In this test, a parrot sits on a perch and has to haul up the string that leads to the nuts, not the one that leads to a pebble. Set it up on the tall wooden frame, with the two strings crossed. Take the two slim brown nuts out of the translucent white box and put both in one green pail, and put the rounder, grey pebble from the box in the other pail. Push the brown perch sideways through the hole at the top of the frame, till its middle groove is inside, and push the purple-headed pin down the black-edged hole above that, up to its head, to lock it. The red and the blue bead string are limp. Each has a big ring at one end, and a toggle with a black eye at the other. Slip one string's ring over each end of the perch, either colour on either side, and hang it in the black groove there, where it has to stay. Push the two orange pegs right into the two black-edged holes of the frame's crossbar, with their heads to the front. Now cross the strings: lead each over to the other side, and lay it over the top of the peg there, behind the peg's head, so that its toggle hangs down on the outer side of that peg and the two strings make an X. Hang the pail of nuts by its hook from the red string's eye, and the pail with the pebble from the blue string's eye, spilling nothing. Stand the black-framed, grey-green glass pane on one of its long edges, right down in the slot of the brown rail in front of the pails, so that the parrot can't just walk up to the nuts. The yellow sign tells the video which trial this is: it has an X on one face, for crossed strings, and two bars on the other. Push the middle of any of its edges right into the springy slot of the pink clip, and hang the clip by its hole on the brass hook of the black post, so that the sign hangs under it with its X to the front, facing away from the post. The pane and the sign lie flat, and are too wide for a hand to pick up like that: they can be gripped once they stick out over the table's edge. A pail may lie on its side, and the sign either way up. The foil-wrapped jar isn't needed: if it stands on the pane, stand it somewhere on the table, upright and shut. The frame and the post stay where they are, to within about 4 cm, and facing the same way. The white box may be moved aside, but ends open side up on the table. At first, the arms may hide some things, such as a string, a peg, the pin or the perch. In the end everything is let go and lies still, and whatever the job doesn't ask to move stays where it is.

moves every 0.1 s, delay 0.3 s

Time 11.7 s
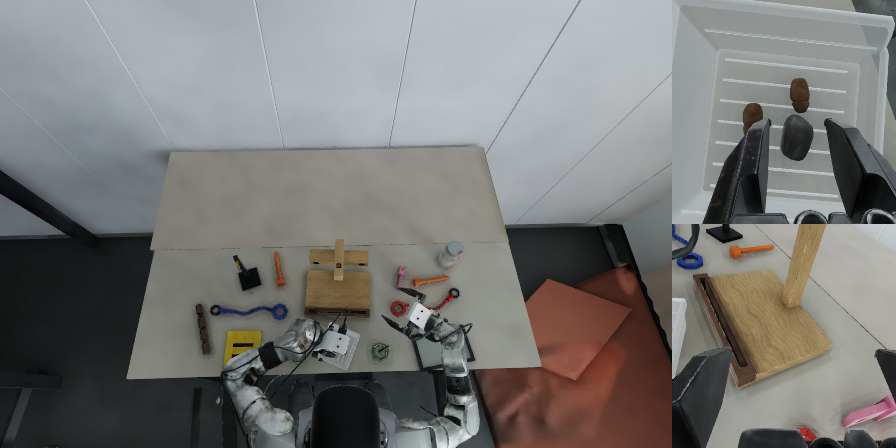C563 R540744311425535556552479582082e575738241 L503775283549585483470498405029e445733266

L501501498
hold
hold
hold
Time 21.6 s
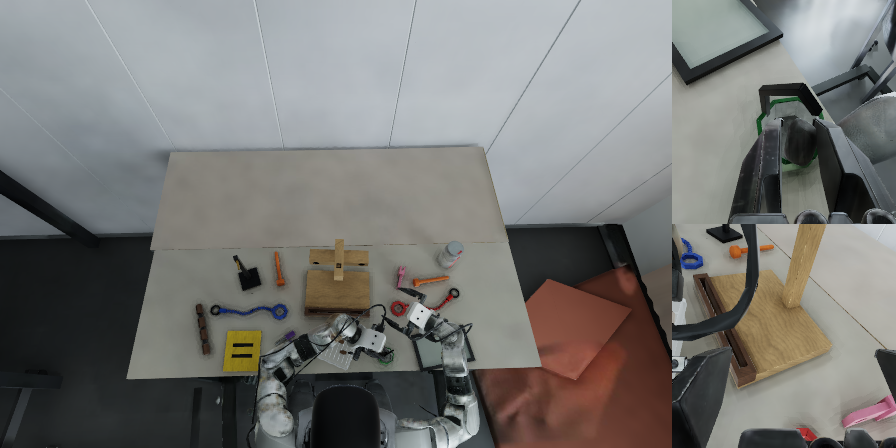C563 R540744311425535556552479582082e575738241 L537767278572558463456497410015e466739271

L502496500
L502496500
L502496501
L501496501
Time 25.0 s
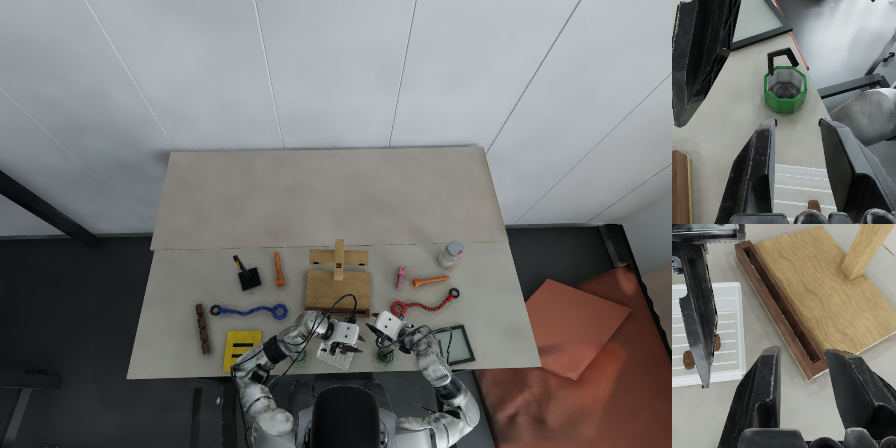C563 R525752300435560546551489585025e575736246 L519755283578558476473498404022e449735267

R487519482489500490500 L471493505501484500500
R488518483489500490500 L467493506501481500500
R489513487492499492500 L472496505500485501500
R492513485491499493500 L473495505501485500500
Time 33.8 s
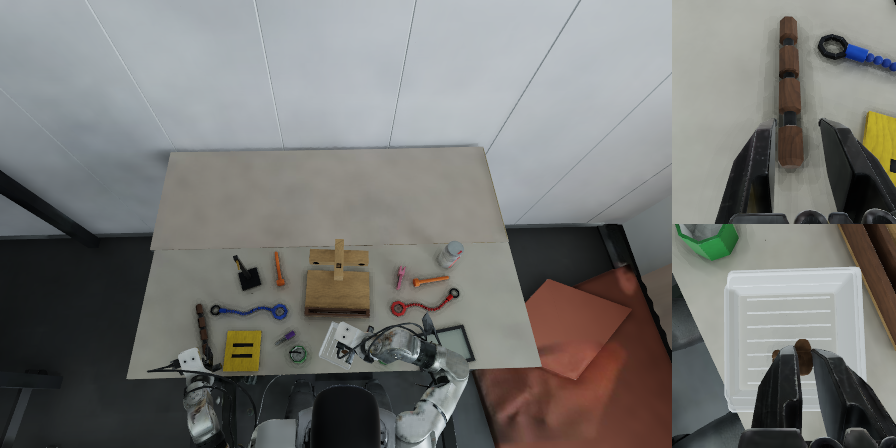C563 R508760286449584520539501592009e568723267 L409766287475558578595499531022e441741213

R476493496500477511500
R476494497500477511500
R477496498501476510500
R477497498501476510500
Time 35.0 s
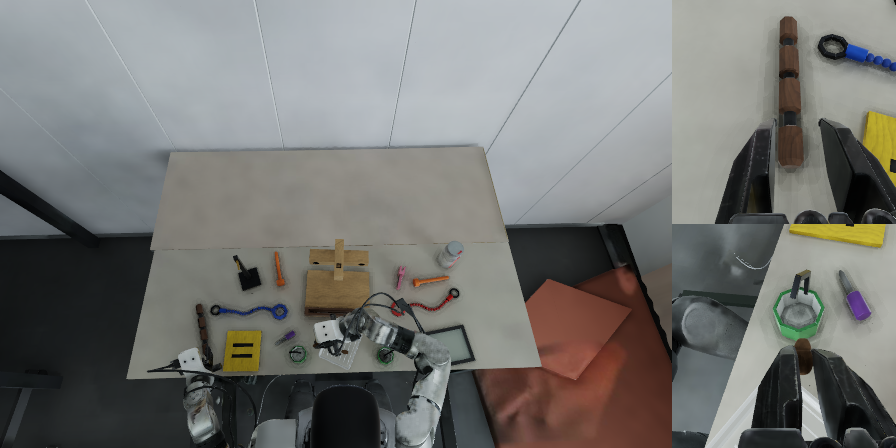C563 R488758285430566474469505595009e558723274 L409766287475558578595499531022e441741213

R491497500501490505500
R490497500502489506500
R491498501502489506500
R493497500501492505500
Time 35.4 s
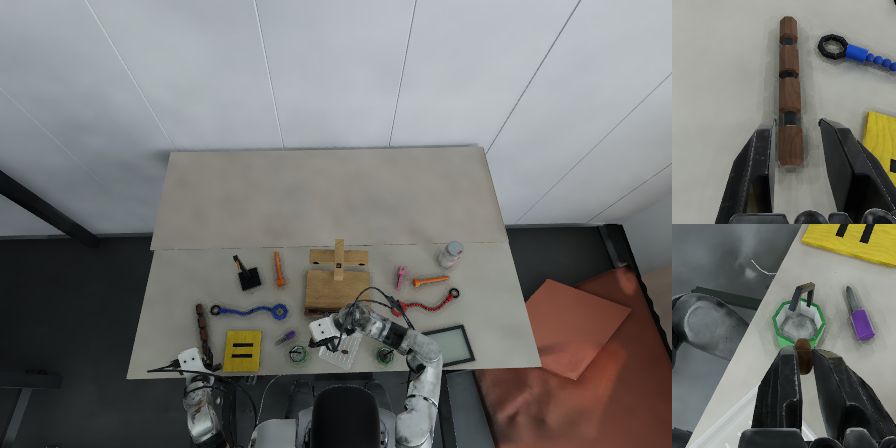C563 R485759285431563465458504591009e553724275 L409766287475558578595499531022e441741213

R496496500501495503500
R498494499501497502500
R497494498501497502500
R497494497501497502500
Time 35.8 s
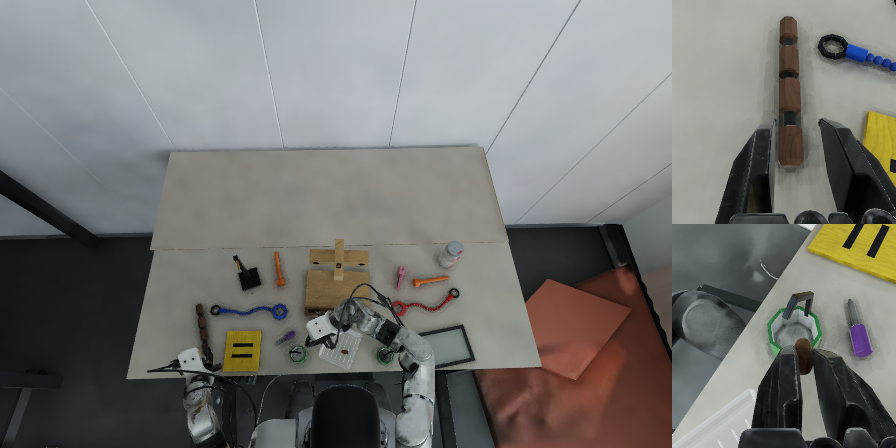C563 R483760286432561460451502587009e549725276 L409766287475558578595499531022e441741213

R497494497501498502500
R498495498
R498497498
R499498499
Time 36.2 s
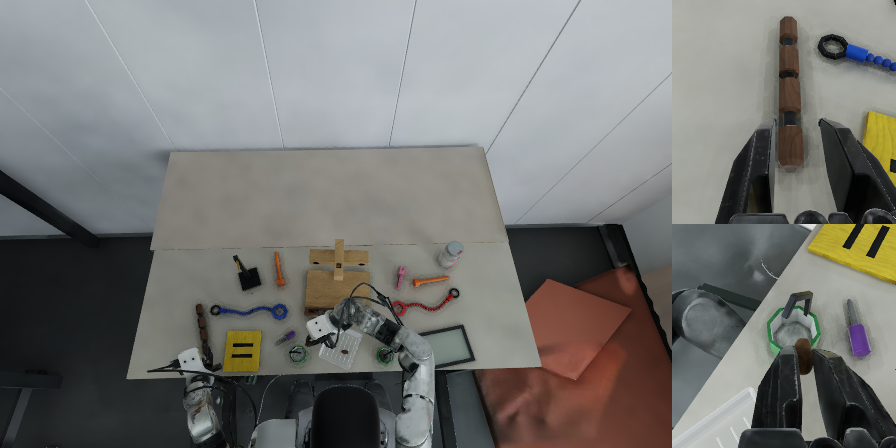C563 R483759286432561460450501586009e549725276 L409766287475558578595499531022e441741213

hold
hold
hold
hold
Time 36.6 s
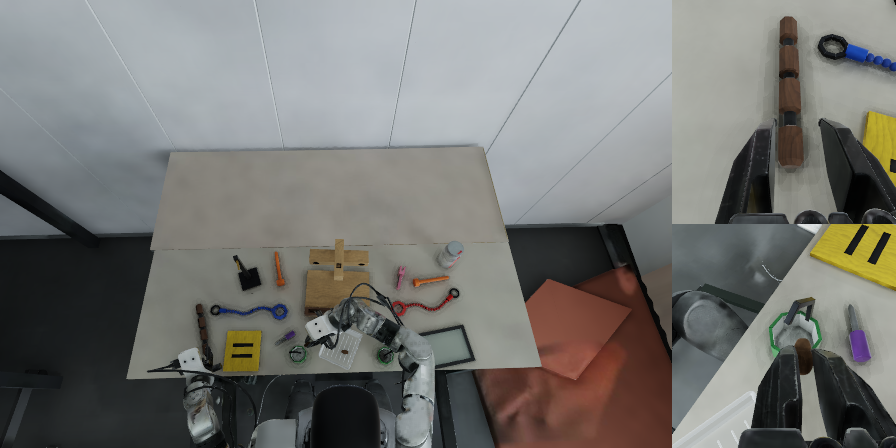C563 R483758286432560459449500586009e549725276 L409766287475558578595499531022e441741213

R496508497
R492514493
R492516493
R494515494
R494514496
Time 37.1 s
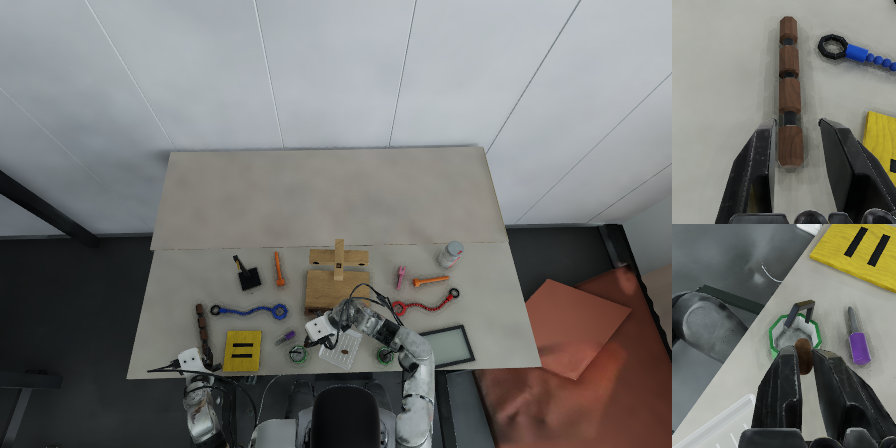C563 R482759285431560459449500586009e549725276 L409766287475558578595499531022e441741213

R494513495
R496511497
R498510497
R497510497
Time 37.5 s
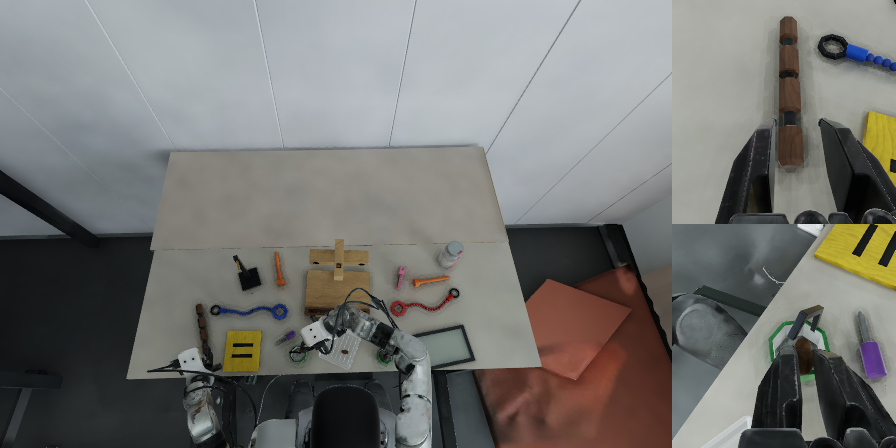C563 R479763283431560459449500586009e547728275 L409766287475558578595499531022e441741213

R497511497
R497511497
R499509498
R499506498
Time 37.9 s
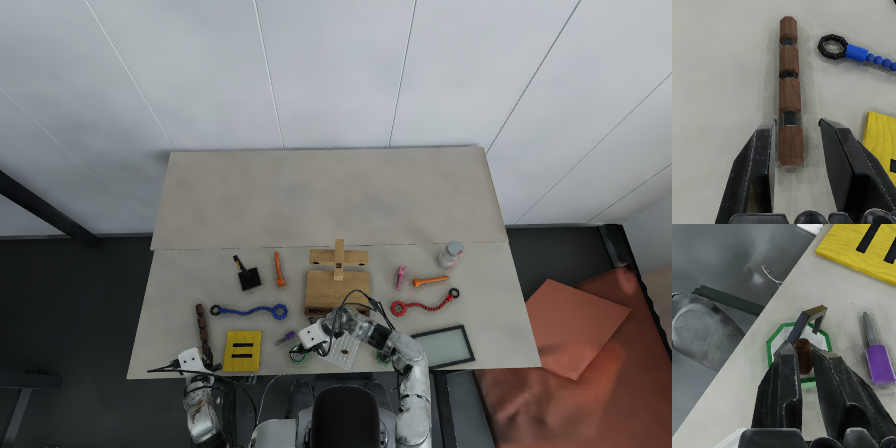C563 R477766282431560459449500586009e545729275 L409766287475558578595499531022e441741213

R500504499
R500503498
R501503498
R501503498
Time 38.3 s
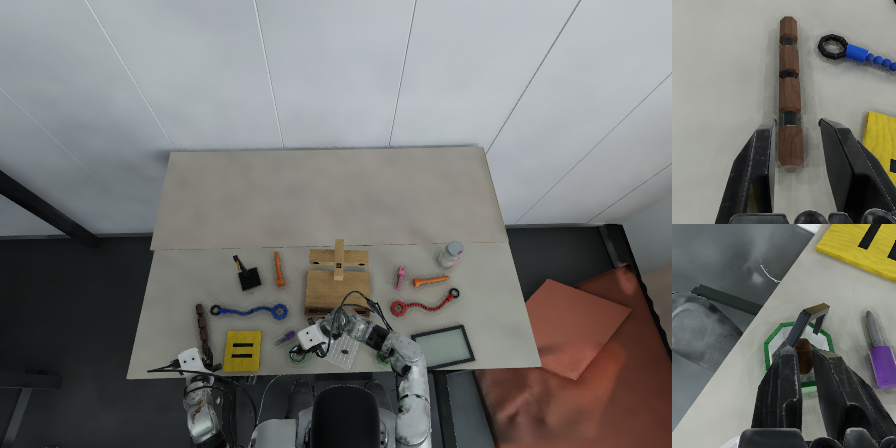C563 R477767282431560459449500586009e544730275 L409766287475558578595499531022e441741213

R500502499
R500502499
hold
hold
hold
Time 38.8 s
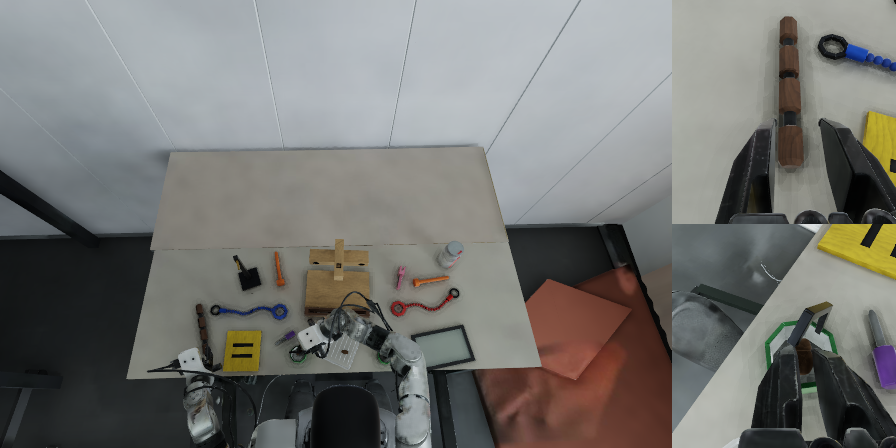C563 R477768281431560459449500586009e544730275 L409766287475558578595499531022e441741213

hold
R500500500500500500509
R500500500500500500509
R500500501500500500507
hold
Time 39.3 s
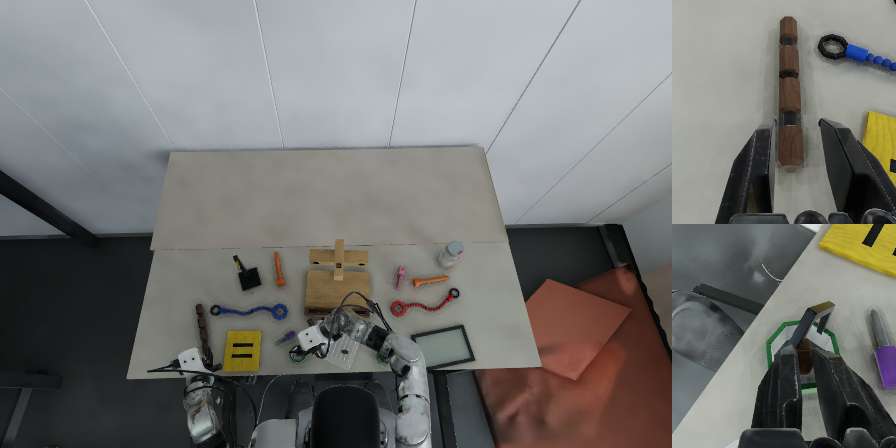C563 R477768281432560459449500586010e544730274 L409766287475558578595499531022e441741213

hold
hold
hold
hold
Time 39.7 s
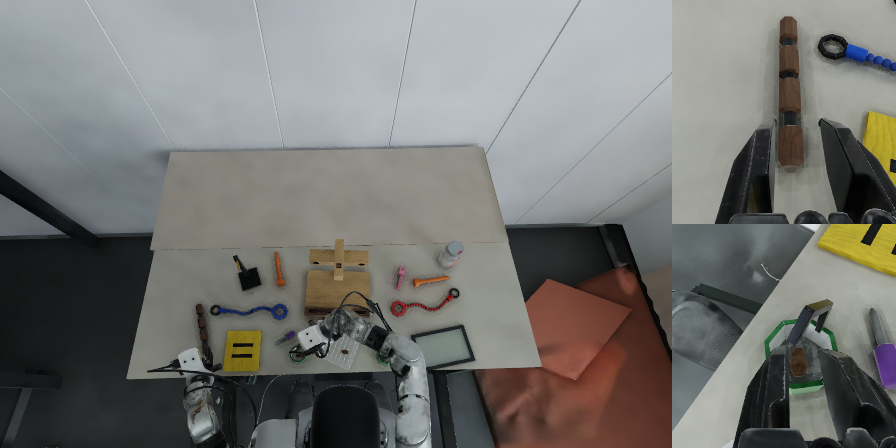C563 R477768281432560459449500586017e544730275 L409766287475558578595499531022e441741213

hold
R504495503
R509491505
R513482508
R514474509
R518472507500502498500
R522475504501504495500
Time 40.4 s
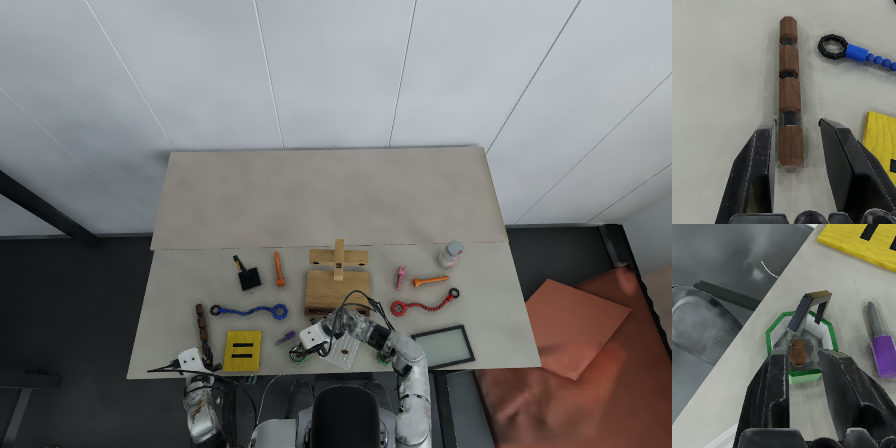C563 R479767283432561460449500586017e546729275 L409766287475558578595499531022e441741213

R525482501503506489500
R524487500504508485500
R522492501505509483500
R522497502505510482500
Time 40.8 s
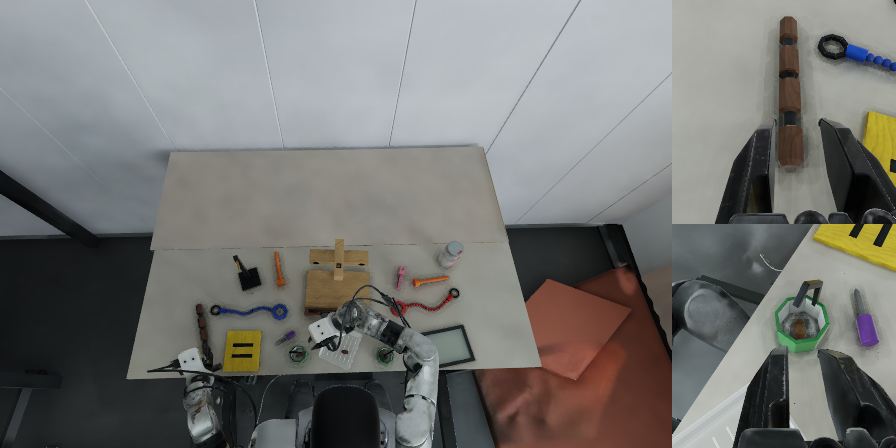C563 R486759285434565463451501587017e552723276 L409766287475558578595499531022e441741213

R520501502505510481500
R520502502506511480500
R520504501506511480500
R521505501506511480500
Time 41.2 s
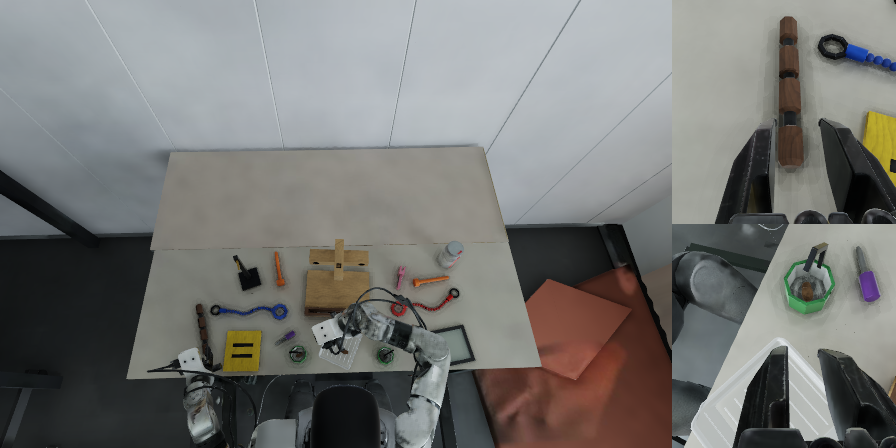C563 R494756286445579473460503592017e556715277 L409766287475558578595499531022e441741213

R521507500506511480500
R520507499506511480500
R519508498506510482500
R517507498506509484500
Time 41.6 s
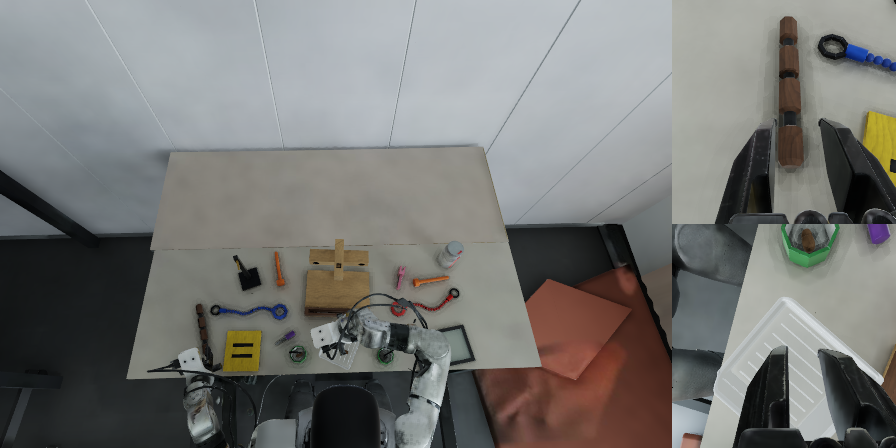C563 R500757286463592485471504596017e555710278 L409766287475558578595499531022e441741213

R515506498505508487500
R510503500503506491500
R508502501503505493500
R507502500503505494500
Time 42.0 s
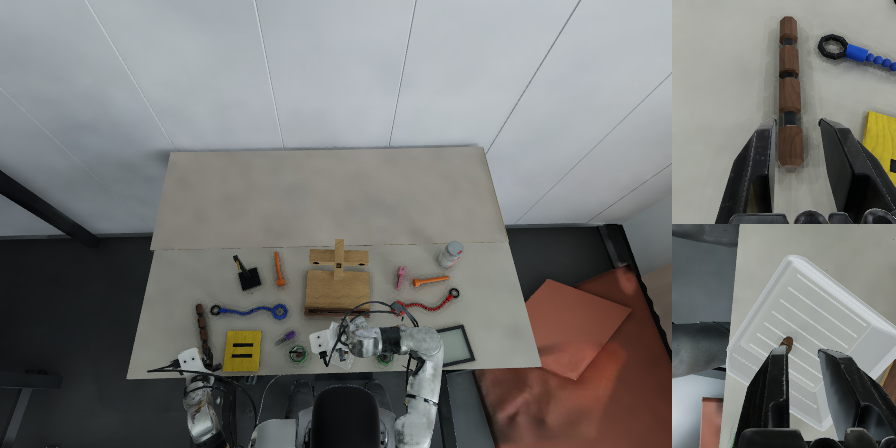C563 R505759284482598493480503598017e550708279 L409766287475558578595499531022e441741213

R508503500504505493500
R508503498503505493500
R506502500502504494500e494494501
R505501500501503497500
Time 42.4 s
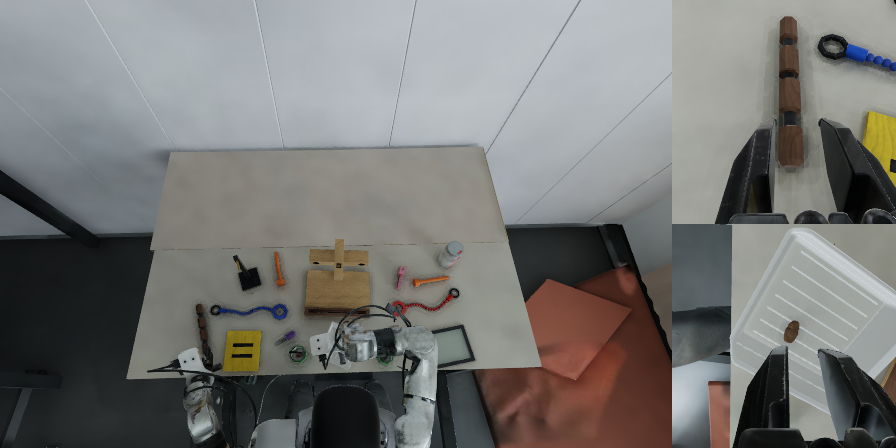C563 R507760283490600497485501599017e547709280 L409766287475558578595499531022e441741213

R504502501
R502501500
R502500502
R502500501
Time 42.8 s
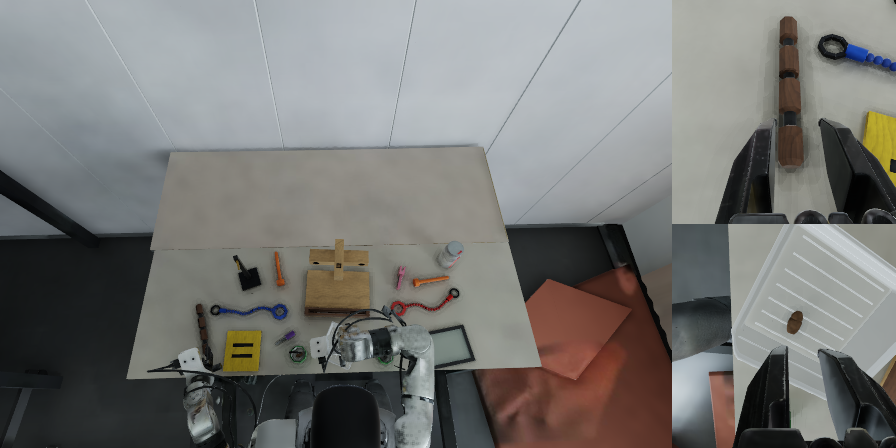C563 R509761283496600500487499599017e545708280 L409766287475558578595499531022e441741213

hold
hold
hold
hold
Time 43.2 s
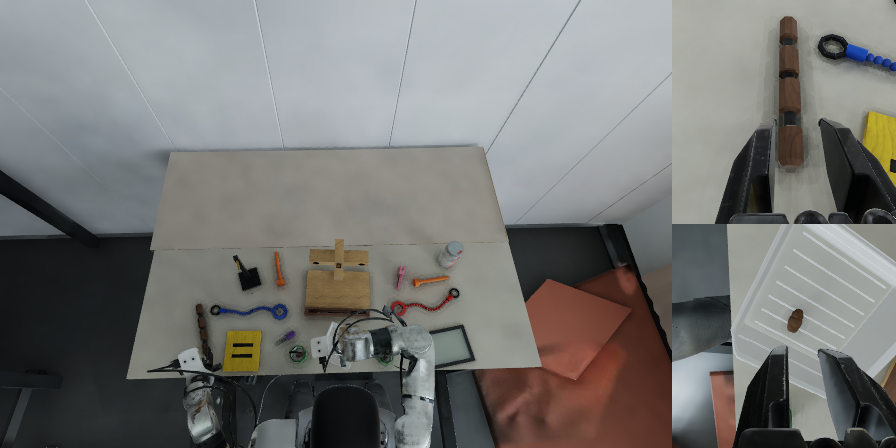C563 R509761283496600500488499599017e545708280 L409766287475558578595499531022e441741213

R499509500500500500507
R498518500500500500507
R498517500500500500505
R499516502
R499515502e498498500
